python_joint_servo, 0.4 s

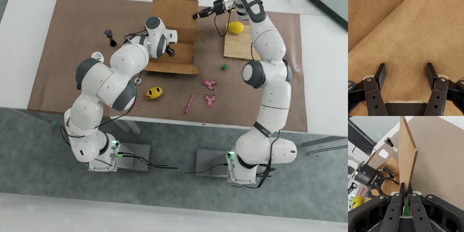R joints -2 60 20 -50 51 100 -64, 734 -66 146, -18 90 -39, 79 -10 -61, 8. L joints -66 27 35 -114 -33 148 33, 579 82 11, 18 -15 -97, -65 -76 0, 65. Camera -141 -8 1182, 26 1 -97, 8 -100 1
right.servo_j([-0.038, 1.043, 0.344, -0.864, 0.888, 1.738, -1.121])
right.gripper.move(0.008)
left.servo_j([-1.155, 0.479, 0.606, -1.983, -0.572, 2.575, 0.578])
left.gripper.move(0.065)

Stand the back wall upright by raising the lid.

right.servo_j([-0.102, 0.870, 0.394, -1.137, 0.916, 1.775, -1.364])
right.gripper.move(0.001)
left.servo_j([-1.158, 0.477, 0.607, -1.990, -0.568, 2.571, 0.575])
left.gripper.move(0.066)
